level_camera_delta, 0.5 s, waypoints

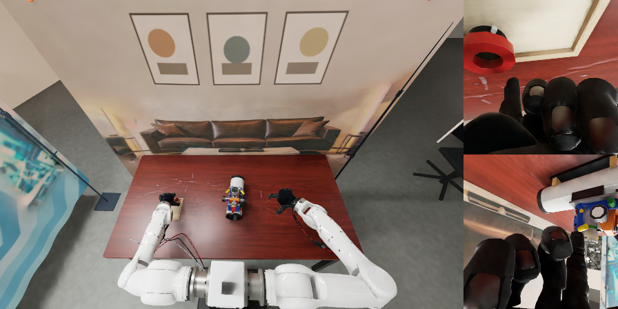R 235 1035 474, -41 90 -12, 31 2 -95, 73, tips -77 -108 163, -52 -199 171, -30 -151 102, -14 -149 95, -2 -130 70. L -425 1243 595, 30 93 20, -52 -2 85, 64, tips -49 119 204, -28 188 198, -1 133 118, 2 131 100, 14 126 83. Camera 1282, -1 77 63, 100 2 0

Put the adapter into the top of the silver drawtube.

R500500500500500500502t501500500i501501500l500500500 L500515501500500501502t500500500i500500500r500500500l500500500
